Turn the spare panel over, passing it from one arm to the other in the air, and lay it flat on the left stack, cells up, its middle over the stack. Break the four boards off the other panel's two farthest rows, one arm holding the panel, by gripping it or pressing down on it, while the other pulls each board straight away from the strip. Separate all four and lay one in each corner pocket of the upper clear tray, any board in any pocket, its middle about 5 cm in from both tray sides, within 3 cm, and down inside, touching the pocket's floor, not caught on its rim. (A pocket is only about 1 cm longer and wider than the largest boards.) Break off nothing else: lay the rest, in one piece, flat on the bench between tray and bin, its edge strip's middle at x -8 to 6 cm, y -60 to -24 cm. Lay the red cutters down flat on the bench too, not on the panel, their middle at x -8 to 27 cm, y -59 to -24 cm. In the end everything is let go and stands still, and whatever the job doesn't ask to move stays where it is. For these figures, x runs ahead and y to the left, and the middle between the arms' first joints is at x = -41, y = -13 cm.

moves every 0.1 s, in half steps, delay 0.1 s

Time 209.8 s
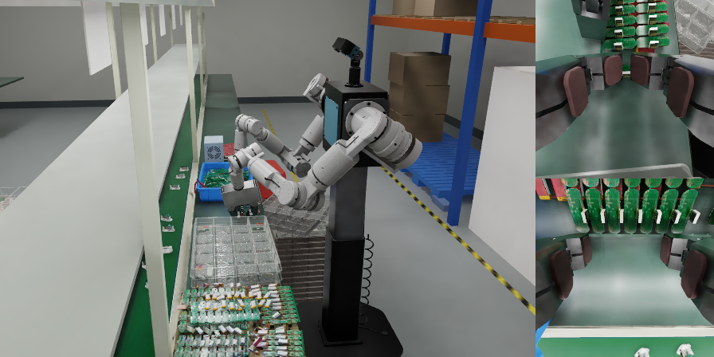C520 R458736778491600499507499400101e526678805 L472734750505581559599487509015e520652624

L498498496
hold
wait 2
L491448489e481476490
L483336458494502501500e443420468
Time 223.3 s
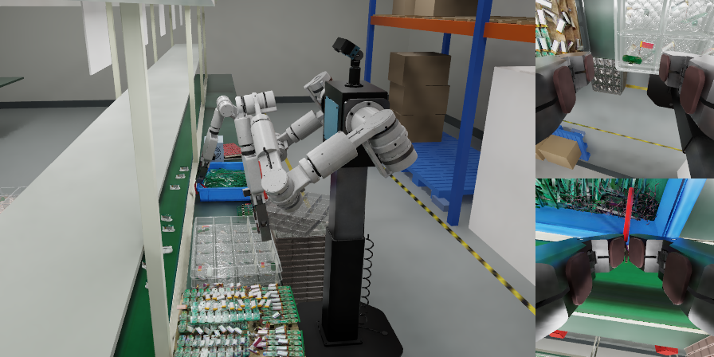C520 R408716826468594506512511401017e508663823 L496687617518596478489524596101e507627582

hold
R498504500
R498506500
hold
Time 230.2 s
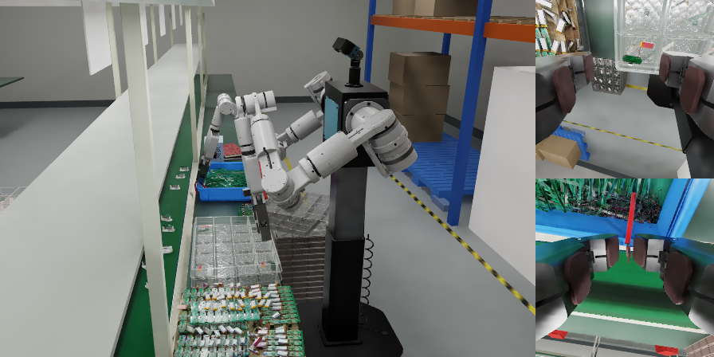C520 R409714828468595506513511401028e507663821 L496687617518596478489524596101e507627582

hold
hold
hold
hold
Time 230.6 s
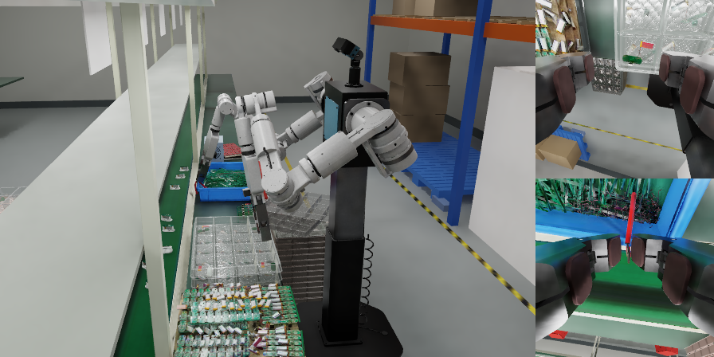C520 R409714828468595506513511401026e507663821 L496687617518596478489524596101e507627582

hold
R498502500
R496504498
R496504496
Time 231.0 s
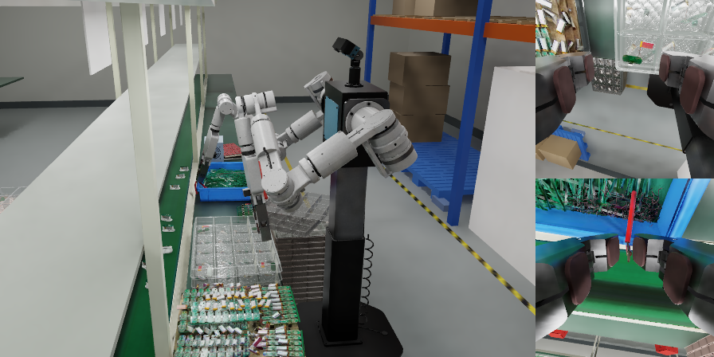C520 R409714828468594506513510401027e507663821 L496687617518596478489524596101e507627582

R496506496
R496506498
R498504498
R498504500500500500496
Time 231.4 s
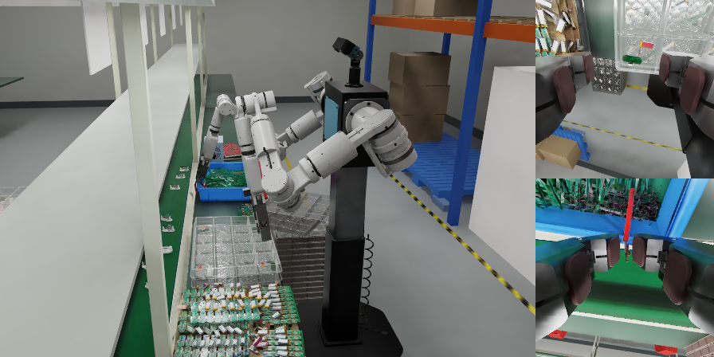C520 R408715827468594506513510401027e507663820 L496687617518596478489524596101e507627582

R498504500
R498504500
R498504500
R498504500
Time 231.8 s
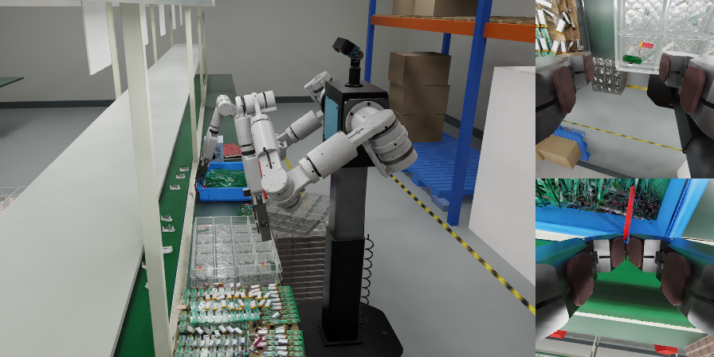C520 R407715827467594506513510401020e507663820 L496687617518596478489524596101e507627582

R498504500
R500506500
R500506500
R498504500
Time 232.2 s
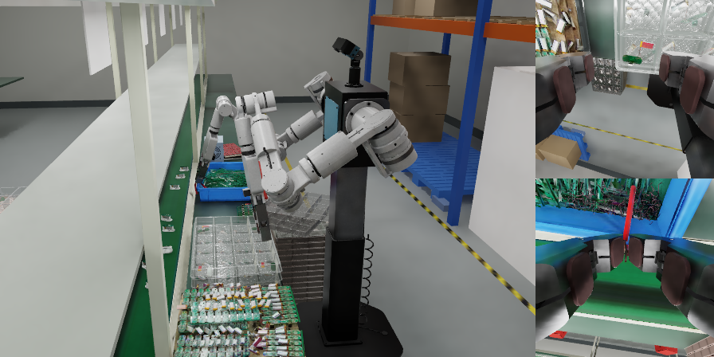C520 R407716827467594506513510401020e507663820 L496687617518596478489524596101e507627582

R498504502500500500492
R498504500500500500492
hold
R500502500
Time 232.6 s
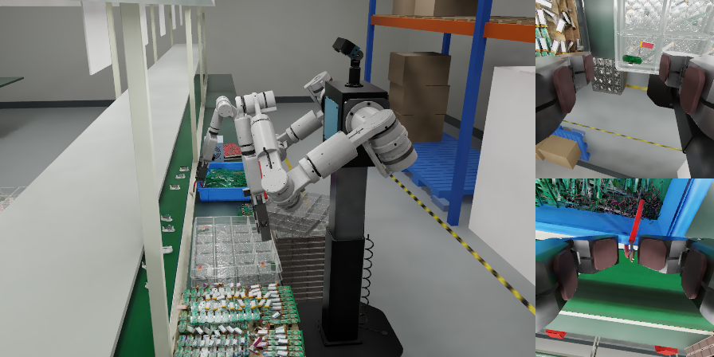C520 R407717827467594506513510401010e507663820 L496687617518596478489524596101e507627582

R500502500500500500505
hold
hold
hold
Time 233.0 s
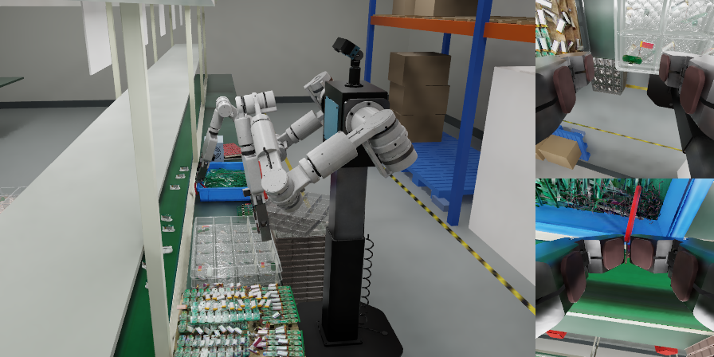C520 R407717827467594506513510401011e507663820 L496687617518596478489524596101e507627582

hold
hold
hold
R500502500500500500505
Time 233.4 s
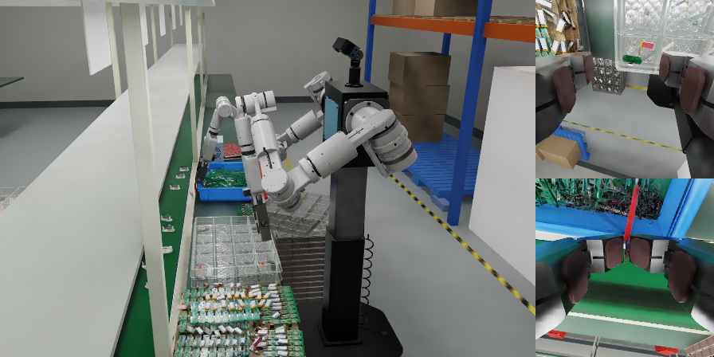C520 R407717827467594506513510401013e507663820 L496687617518596478489524596101e507627582

R500490500
R500480500
R498462500500500500506
R498446500
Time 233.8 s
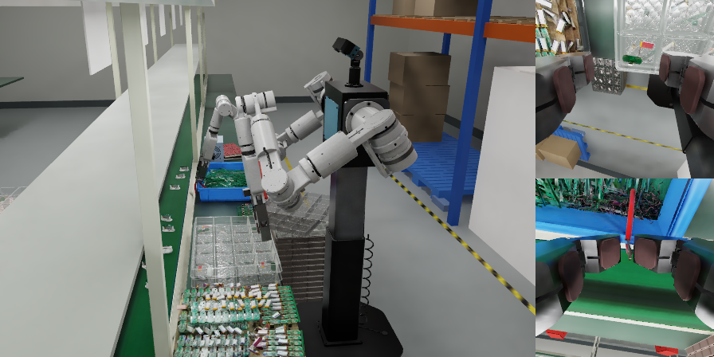C520 R407715828468595506512510401013e506662820 L496687617518596478489524596101e507627582

R498424500
R498412498500500500506
R504416478494504501500
R515422459490506501500
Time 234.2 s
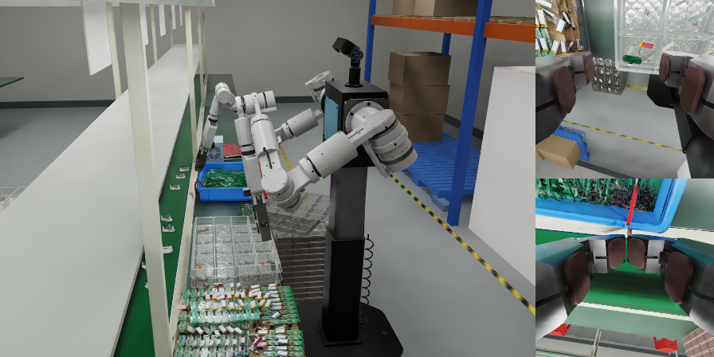C520 R408699827468595505512510401012e499654819 L496687617518596478489524596101e507627582

R524434446486506498500
R529442437482508498500
R514468461488504501506
R499492490
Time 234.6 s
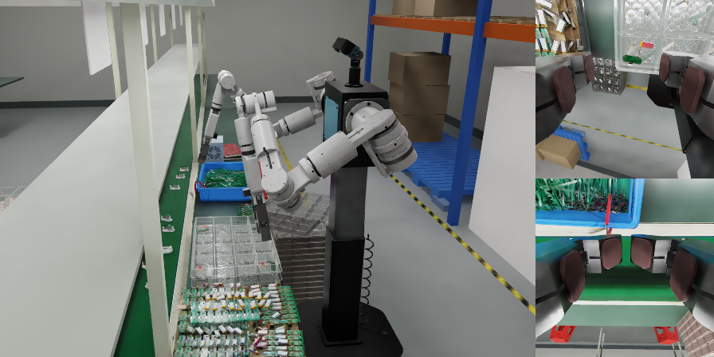C520 R413686816470595498507499400012e494648814 L496687617518596478489524596101e507627582

hold
hold
hold
hold
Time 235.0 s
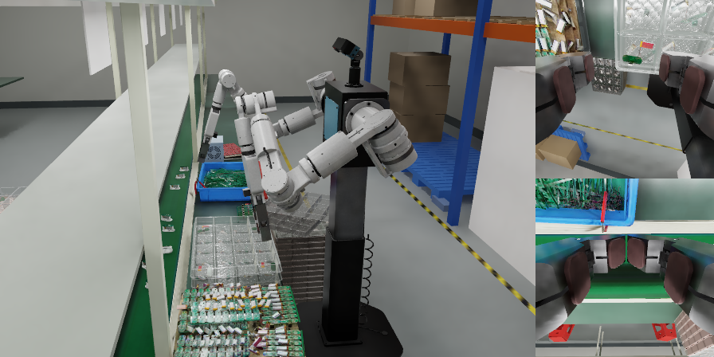C520 R413685815469595496507498400012e493648813 L496687617518596478489524596101e507627582

hold
R499510506502500500509
R499520512504498500514
R498524514506498501500
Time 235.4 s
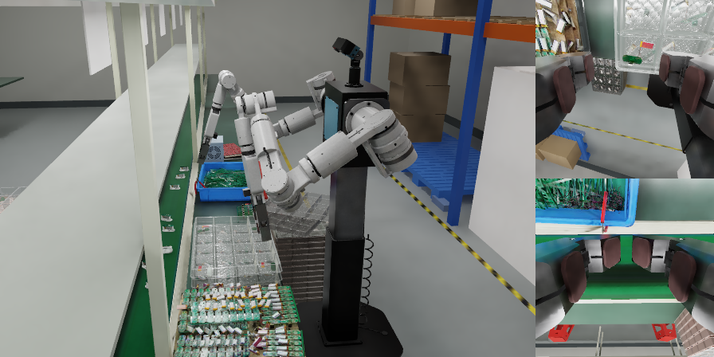C520 R413687816469595497507499400019e494649814 L496687617518596478489524596101e507627582

R498524516
R500526514504498498500
R500524514506498501500
R498522514
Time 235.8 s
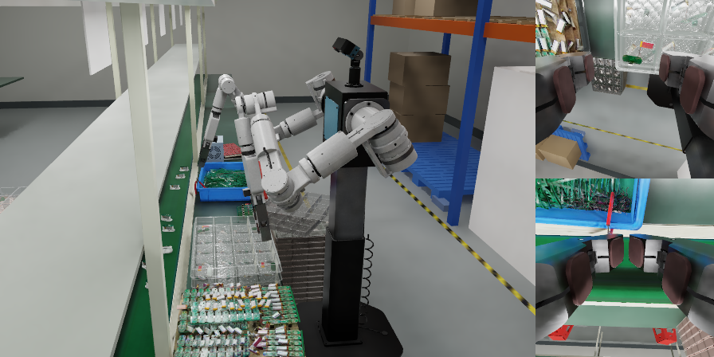C520 R413692819469595500509502400019e496652815 L496687617518596478489524596101e507627582

R499518510502498500500e508508517
R499514508504498498508
R499516512504498500509
R499516510
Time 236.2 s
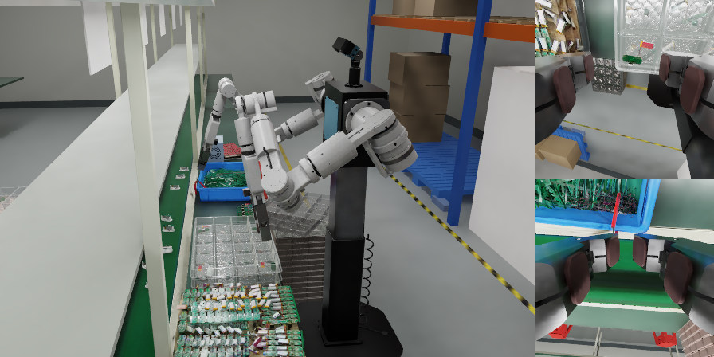C520 R412696821468595502510505401027e499654818 L496687617518596478489524596101e507627582

R501514510502500500500
R499512508
R499512506502498500500
R501510506
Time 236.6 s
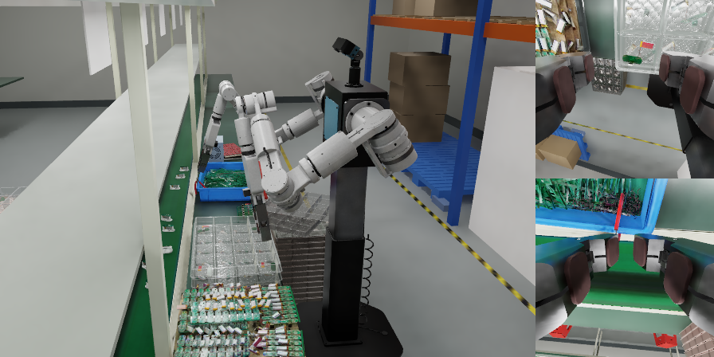C520 R412699823468595503511506401028e500656819 L496687617518596478489524596101e507627582

R499508506502500500500
R497508506
R500508504502500498500
R502506504
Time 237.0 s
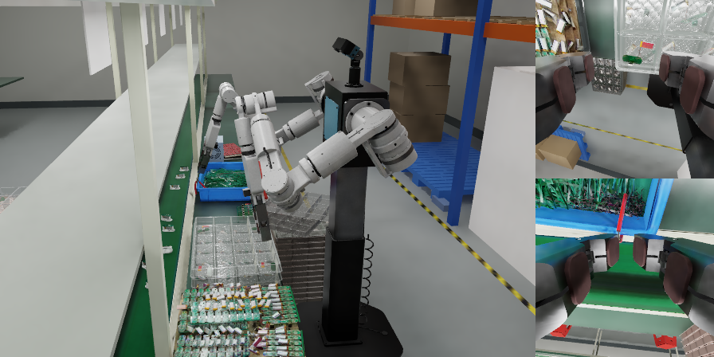C520 R412701824468595504511508401029e502657819 L496687617518596478489524596101e507627582

R500506502
R500506504502498502500
R500504504
R500504502
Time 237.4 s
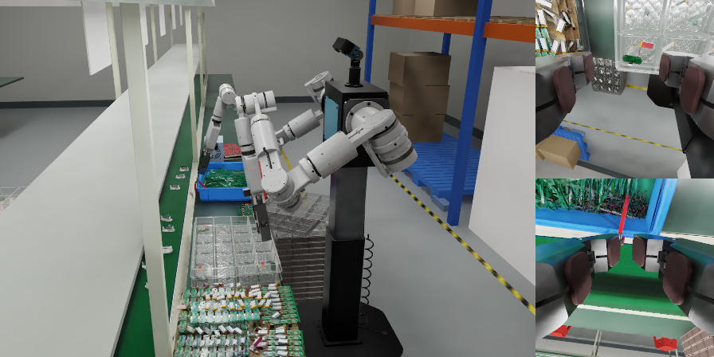C520 R412702824468595505512509401026e502658820 L496687617518596478489524596101e507627582

R500504502
R500504502
R500504504
R500504504
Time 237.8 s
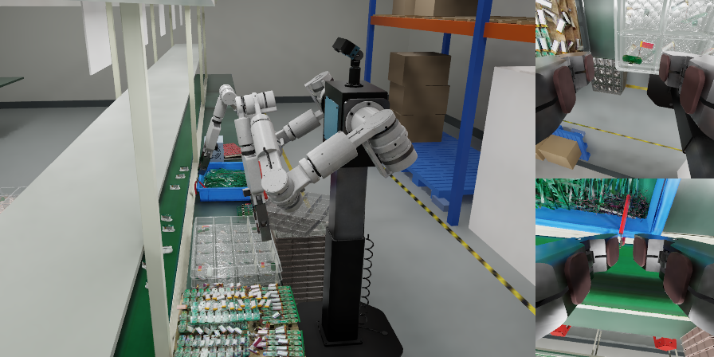C520 R412703825468594505512509401029e503659820 L496687617518596478489524596101e507627582

R500504502502500500500
R500504502
R500504502e503498512
R500504502e501498512
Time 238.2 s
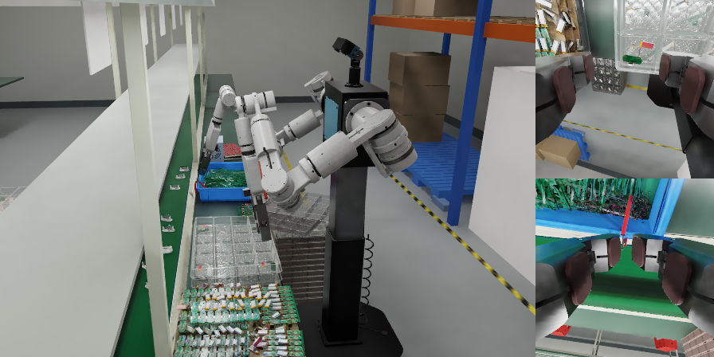C520 R412704826467594506512510401026e503659820 L496687617518596478489524596101e507627582

R500504504
hold
hold
hold
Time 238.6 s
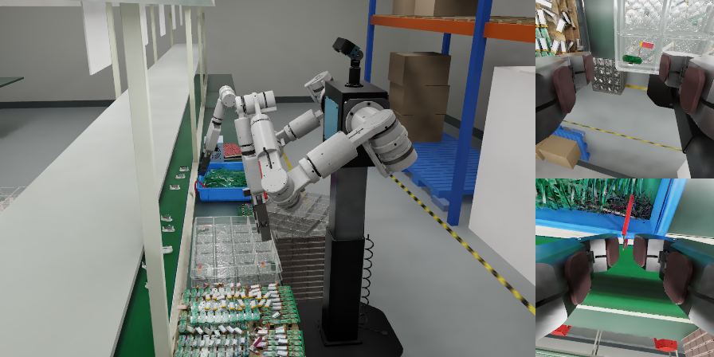C520 R411704826467594506512510401029e504659822 L496687617518596478489524596101e507627582

hold
hold
R496520504e504506496
R485556506e517520490
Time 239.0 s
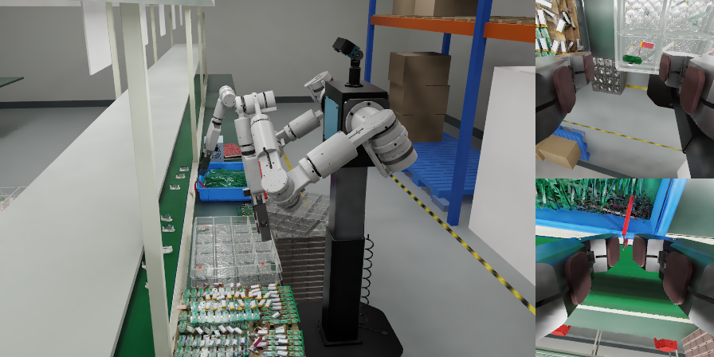C520 R411705826467594506512510401029e504660821 L496687617518596478489524596101e507627582

R485562506e519522488
R498534504e509510493
R502508500
hold
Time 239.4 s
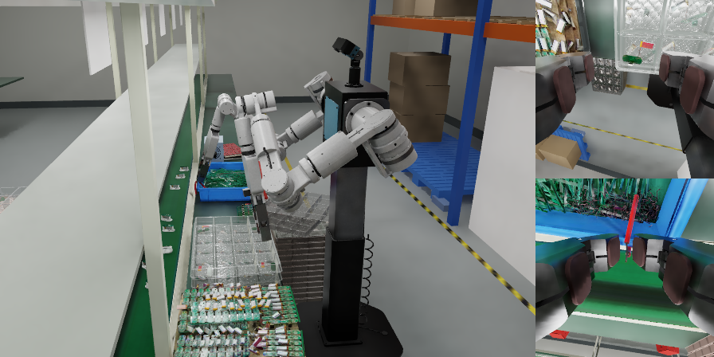C520 R409714828468594506512510401026e507663820 L496687617518596478489524596101e507627582

hold
hold
hold
hold
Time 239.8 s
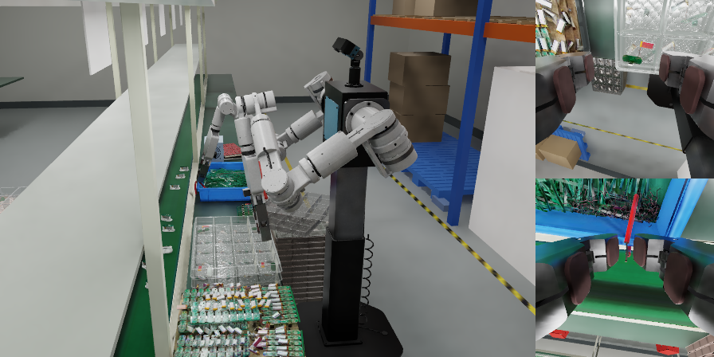C520 R409714828468594506512510401029e507663820 L496687617518596478489524596101e507627582

R498502498
R496506498
R496506500
R498506500
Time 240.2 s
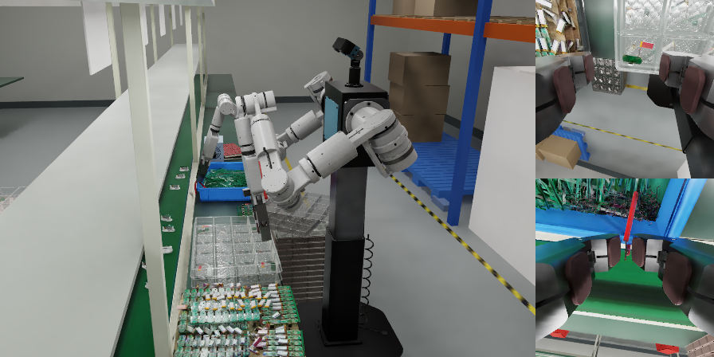C520 R408714828467594506512510401027e507663820 L496687617518596478489524596101e507627582

R498506498
R498504500502498498494
R498504500502498500494
R500504500
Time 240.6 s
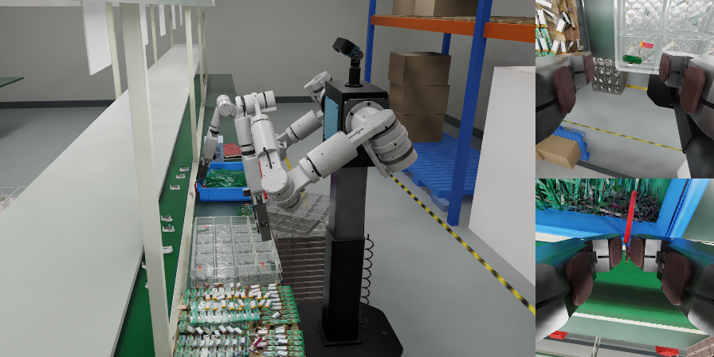C520 R408715827468594506512511401021e507663820 L496687617518596478489524596101e507627582

R500504502
R498504500
R498504500500500500495
R500504500500500498494
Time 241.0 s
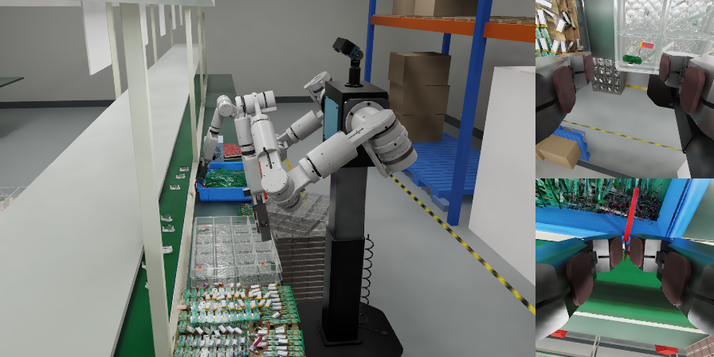C520 R408716827467594506513511401020e508664820 L496687617518596478489524596101e507627582

R500504502
R498504502
R500504500
R500504500
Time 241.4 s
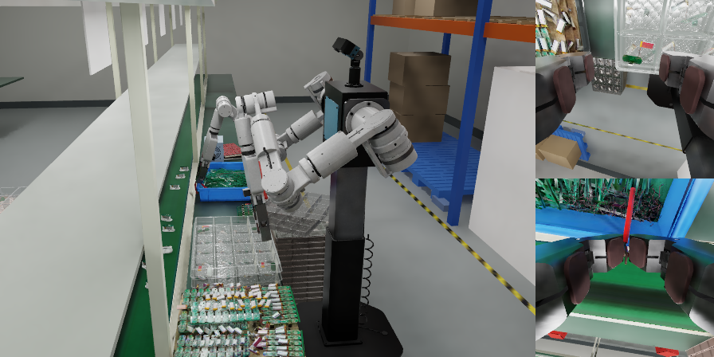C520 R408717828468595506512511401016e507663820 L496687617518596478489524596101e507627582

hold
hold
R500502500
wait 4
R500490500
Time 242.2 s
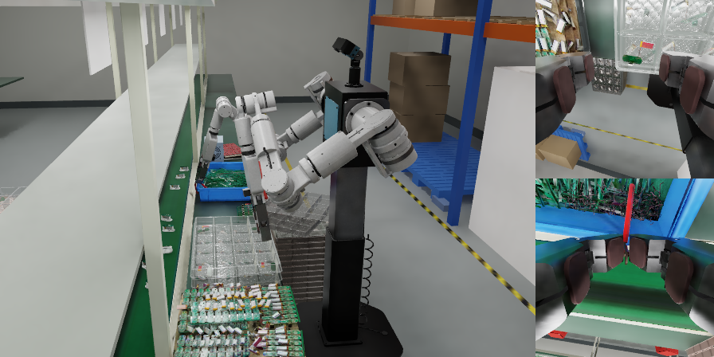C520 R407717828468594506513511401016e507663820 L496687617518596478489524596101e507627582

R500480500
R500462500
R498446500
R496424500
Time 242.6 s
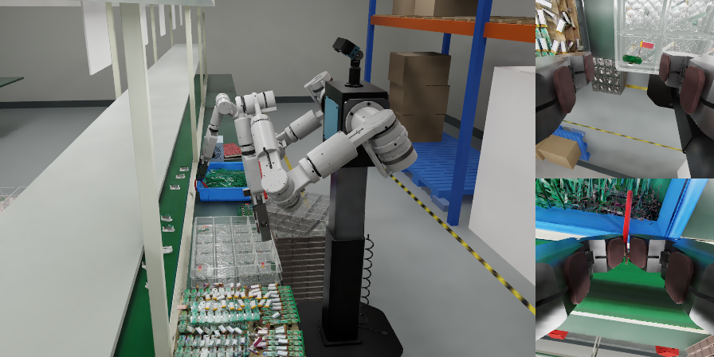C520 R408712828469595507512511401016e505661820 L496687617518596478489524596101e507627582

R498412500
R506416479494504501500
R517424460488506501500
R522434446484508500500
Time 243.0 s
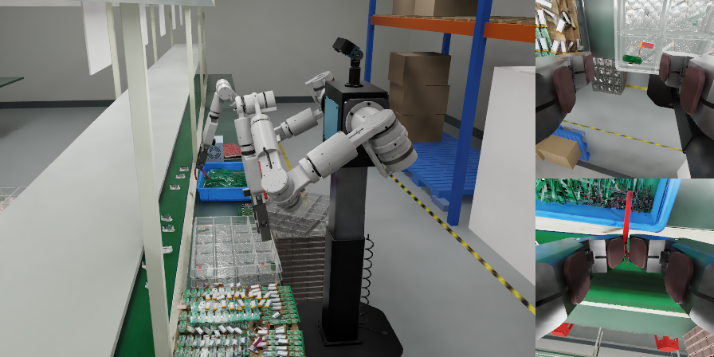C520 R410695825469595505511509401016e497653818 L496687617518596478489524596101e507627582

R529442439482508498500
R516468462490504499500
R499490490
hold
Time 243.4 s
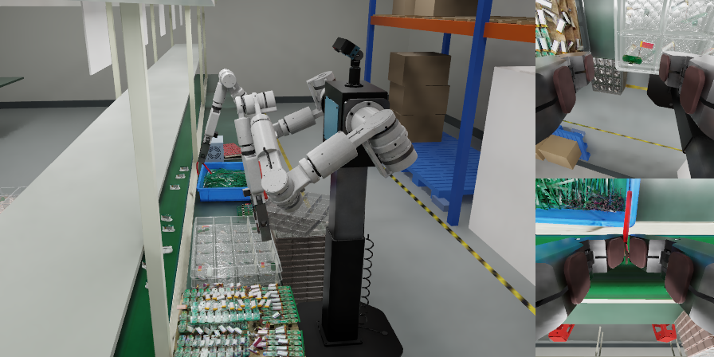C520 R414685816469595497507499400016e494648813 L496687617518596478489524596101e507627582

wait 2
R501514488496500500500e506510499
R501548456486502500500e523534496
R505588416472504499500e547564493
R519620381460506498500e572588490
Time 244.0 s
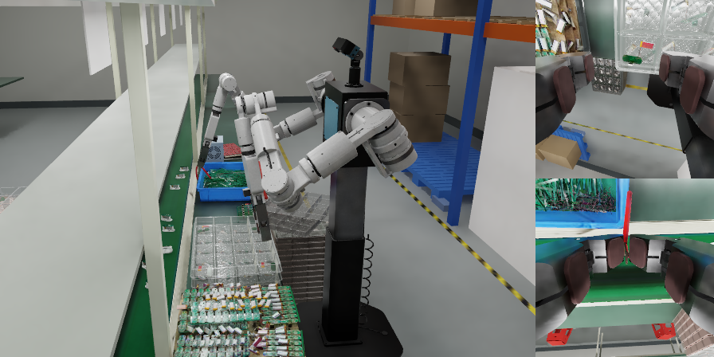C520 R413692809469595490505491401016e498653813 L496687617518596478489524596101e507627582

R537634361452512495500e596602486
R556630355447520490500e614602486
R570616361443526488500e630596486
R580596380443528484500e636582487
